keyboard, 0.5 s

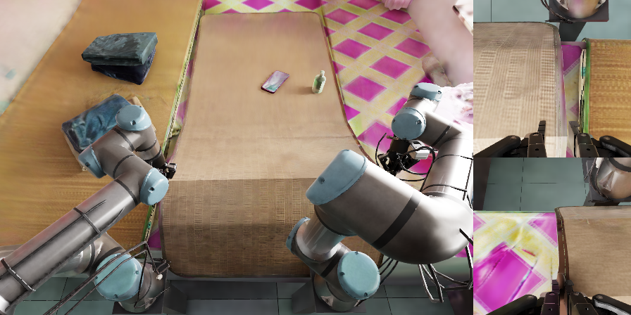R 518 846 465, 0 95 -33, -100 0 1, 9. L -267 834 444, -1 100 -5, -100 0 2, 30. Camera 1053, -1 84 54, 100 1 0

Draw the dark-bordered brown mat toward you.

R> d1 f3 s1 x9 L> f3 s4 i2
